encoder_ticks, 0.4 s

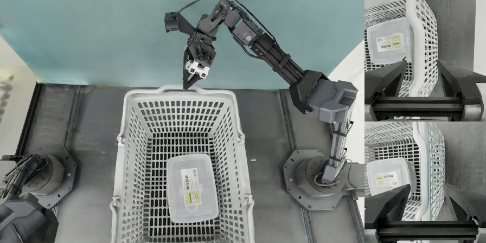R joints -40 29 -46 36 100 -26, 226 -11 291, -40 41 -82, 90 0 -44, 42. L joints -43 38 -62 36 106 -25, -273 11 291, 37 -43 -82, -91 1 -41, 41. Camera -142 8 840, 40 -2 -92, 0 -100 2
1589,2378,1529,2455,3187,1753,42,1555,2486,1344,2459,3253,1765,41

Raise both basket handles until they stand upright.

1577,2371,1535,2459,3178,1741,41,1555,2486,1344,2459,3253,1765,42
